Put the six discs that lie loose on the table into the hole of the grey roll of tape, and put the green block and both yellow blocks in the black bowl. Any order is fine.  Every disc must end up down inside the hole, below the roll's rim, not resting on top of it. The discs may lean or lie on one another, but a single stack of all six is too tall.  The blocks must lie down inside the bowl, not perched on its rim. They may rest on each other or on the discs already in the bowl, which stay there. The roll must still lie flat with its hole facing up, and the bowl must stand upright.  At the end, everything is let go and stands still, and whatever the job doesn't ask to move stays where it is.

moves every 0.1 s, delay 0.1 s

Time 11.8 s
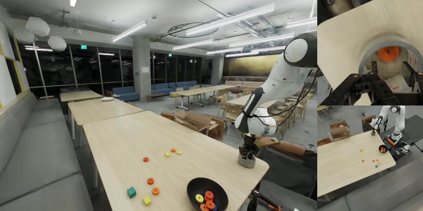C515 R641639426500600502403501477039e631483354

R498432494
R495430494498501500520
R492433493498501501520
R477455495498501500516
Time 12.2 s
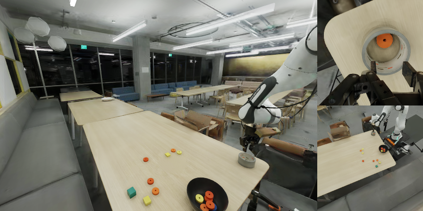C515 R641622427500600502403501476046e635478342

R465475498498501500508
R444497504497501499500
R429512510496501498500
R418519516496502498500
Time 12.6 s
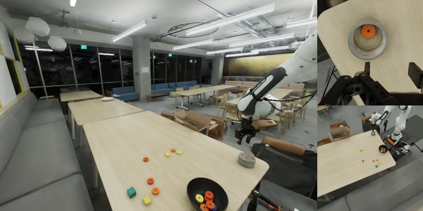C515 R630613427498600503403499476059e636475334

R414523523497502498500
R414526528497502497500
R415527532498502497500
R414528533498503497500
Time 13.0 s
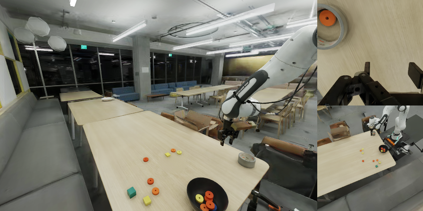C515 R604616430498600502403498475059e628478340

R414529534498503498500
R413529533498503498500
R412530532498502498500
R412530531497502497500
